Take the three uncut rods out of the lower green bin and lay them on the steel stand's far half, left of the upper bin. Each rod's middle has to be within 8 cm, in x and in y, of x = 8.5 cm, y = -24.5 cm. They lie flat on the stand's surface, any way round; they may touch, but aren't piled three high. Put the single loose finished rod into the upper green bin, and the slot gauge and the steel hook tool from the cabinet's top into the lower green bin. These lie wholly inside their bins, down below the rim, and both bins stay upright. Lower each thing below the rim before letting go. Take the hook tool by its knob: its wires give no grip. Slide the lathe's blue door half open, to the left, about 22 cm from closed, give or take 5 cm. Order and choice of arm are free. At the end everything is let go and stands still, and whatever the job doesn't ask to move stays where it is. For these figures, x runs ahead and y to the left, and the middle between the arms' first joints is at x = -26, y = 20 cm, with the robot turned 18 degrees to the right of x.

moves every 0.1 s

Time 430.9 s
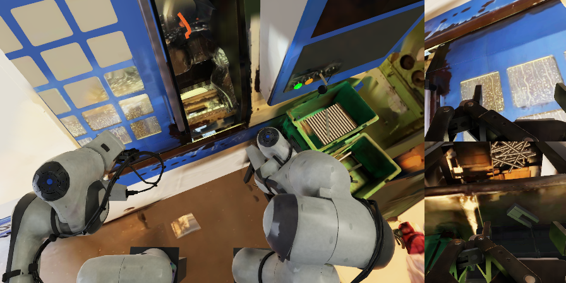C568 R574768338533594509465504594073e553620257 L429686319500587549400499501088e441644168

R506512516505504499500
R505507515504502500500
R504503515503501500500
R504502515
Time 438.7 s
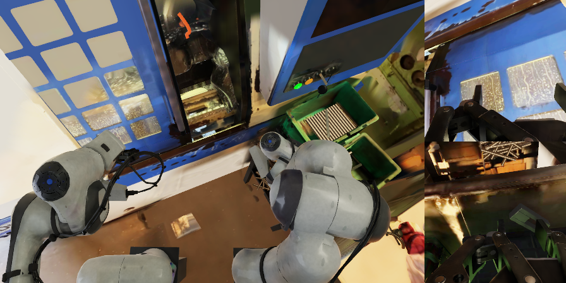C568 R580778343535593514466499594042e558626269 L429686319500587549400499501088e441644168

R499505501500500500488
R499509501500500500488
R499510501500500500460
R499511501500500500470
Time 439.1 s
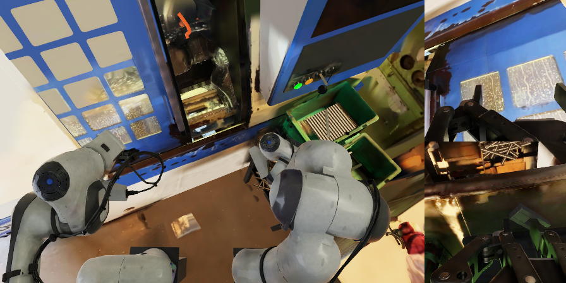C568 R580778343535593514466498594029e558626269 L429686319500587549400499501088e441644168

R499511501499500501471
R499511501499500501488
R498511502
R498511502
R498511502
R498511502
R498511502
R498511502
R498511502
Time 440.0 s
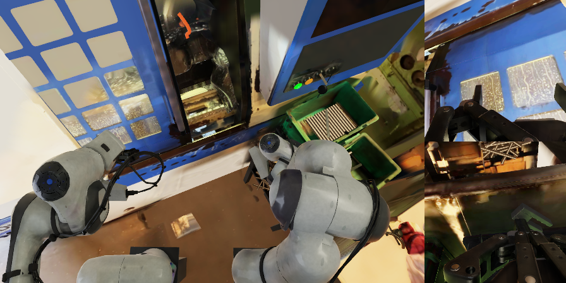C568 R580778343536592515466498594000e558626269 L429686319500587549400499501088e441644168

R498511502
R498511502
R498511502
R498508502499500501540
R498504503499501501540
R496503505498504502540
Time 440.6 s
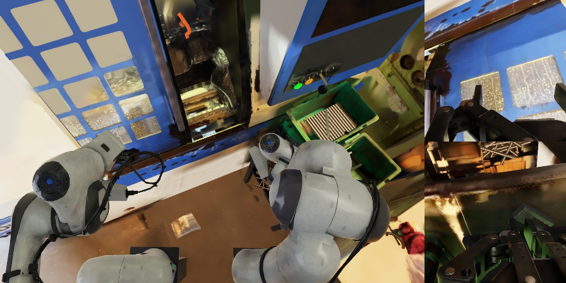C568 R580778343536592515466498594014e558626269 L429686319500587549400499501088e441644168

R494503506497506502540
R492503509496508502540
R492502512496509502527
R493503512496509501514
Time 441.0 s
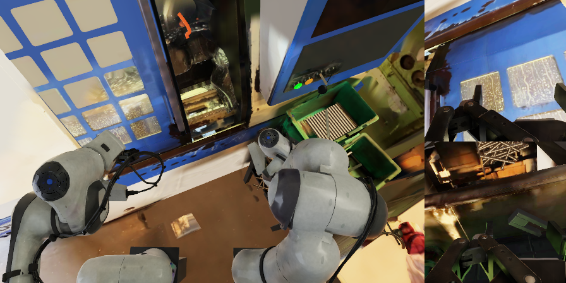C568 R578779344534594511474498597067e557627270 L429686319500587549400499501088e441644168

R495505511496507500500
R497505508496505500500
R498505507497503500500
R499504505497502500500
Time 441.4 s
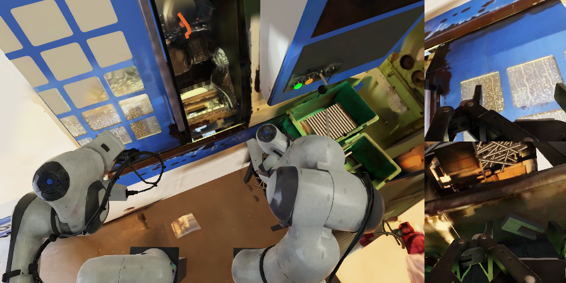C568 R577780346534594507480500598068e557628272 L429686319500587549400499501088e441644168

R499502504497501500500
R499501503
R499500503
R499500503
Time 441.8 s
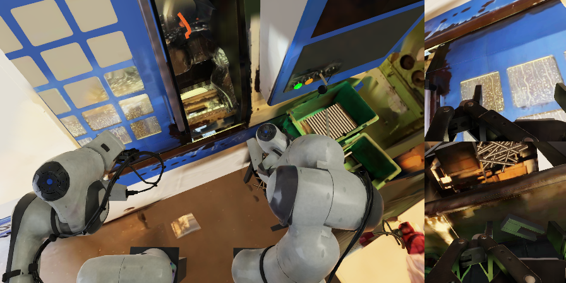C568 R577780346534594506481501598068e557628272 L429686319500587549400499501088e441644168

R499500503
R500500502
hold
hold
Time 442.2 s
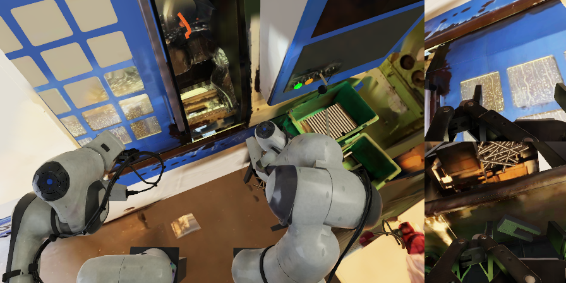C568 R576780347534594505481502598068e557629273 L429686319500587549400499501088e441644168

hold
hold
hold
hold
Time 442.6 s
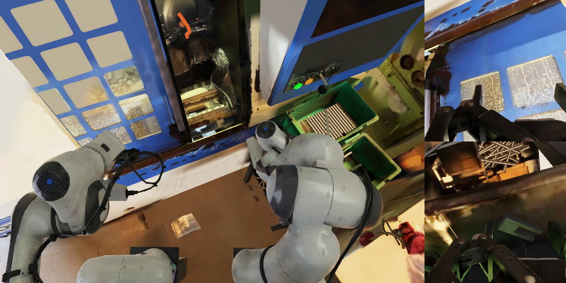C568 R577780347534594504481502598068e557629273 L429686319500587549400499501088e441644168

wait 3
R501502501
R504504502
R505505503
R506506504
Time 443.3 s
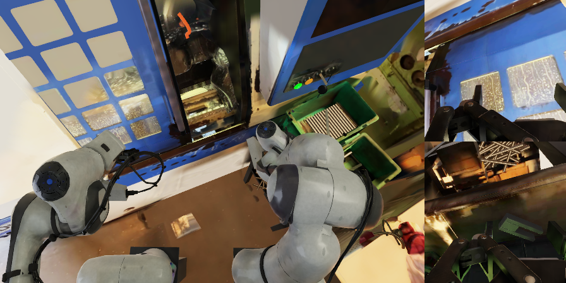C568 R577781347534594504481502598068e558629273 L429686319500587549400499501088e441644168

R505506504
R504505503
R503503503
R503502503
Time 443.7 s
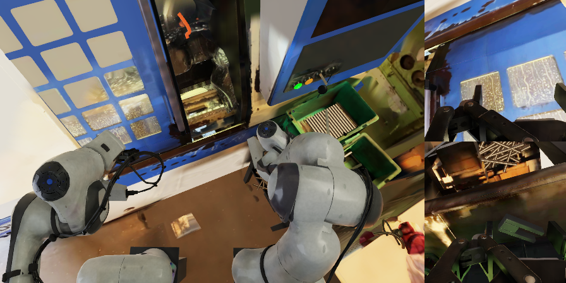C568 R578782347534594504482503598068e558630274 L429686319500587549400499501088e441644168

R503501503
R503501502
R502502502
R502502502
R501501502
hold
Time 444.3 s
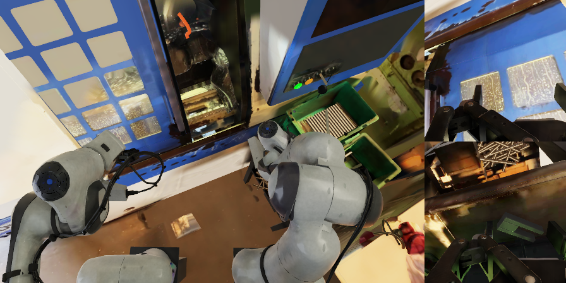C568 R578782348534594504481502598068e558630275 L429686319500587549400499501088e441644168

hold
hold
hold
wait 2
R499498500
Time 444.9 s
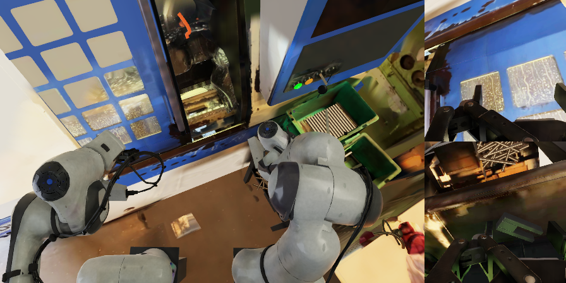C568 R578782348534594505480502598068e558630275 L429686319500587549400499501088e441644168

R500498499501501500460
R500498499501501500460
R500498499501501500460
R500501495499502500460
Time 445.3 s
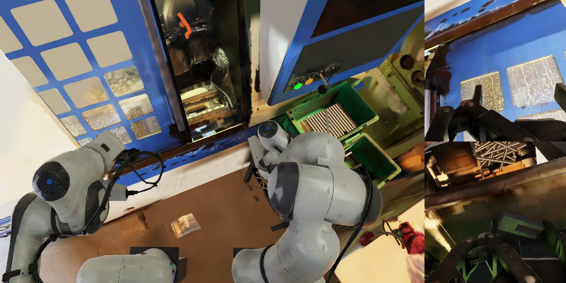C568 R578781349534594506480501598056e558630275 L429686319500587549400499501088e441644168

R500501495499502500460
R499500495500501500460
R499500496
R499500496
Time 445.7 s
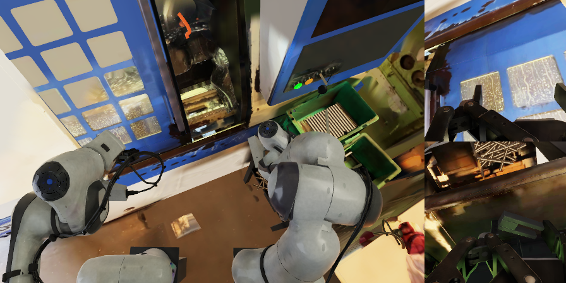C568 R578781349534594506481501598056e558630275 L429686319500587549400499501088e441644168

R499500496
R499500496
R499500496
R500500496
R500500496
R500500497
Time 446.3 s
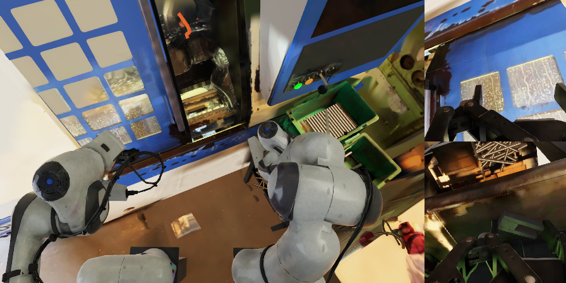C568 R578782348534594505481501598056e558630274 L429686319500587549400499501088e441644168

hold
hold
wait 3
R496491496
R492483492500499501490
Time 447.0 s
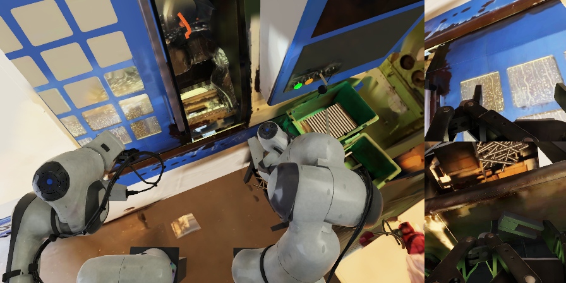C568 R578781347534594505481501598056e558629273 L429686319500587549400499501088e441644168

R491468478498497503490
R491453468496495505490
R498439457496492507490
R506431447496491507490
